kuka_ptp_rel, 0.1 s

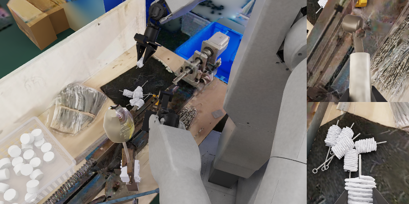R joints -37 -63 67 102 -34 -16 39, 494 -167 97, 13 70 -71, 98 -18 -1, 22. L joints 21 69 -62 -135 19 46 17, 332 127 131, 28 -43 -86, -96 -19 -22, 19. Camera 199 542 893, 18 -54 -82, -95 -32 0

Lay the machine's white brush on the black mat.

R: PTP_REL {A1 0.50, A2 1.59, A3 0.97, A4 -3.06, A5 1.05, A6 2.30, A7 -0.27}
R: GRIP(16.1)
L: GRIP(15.5)
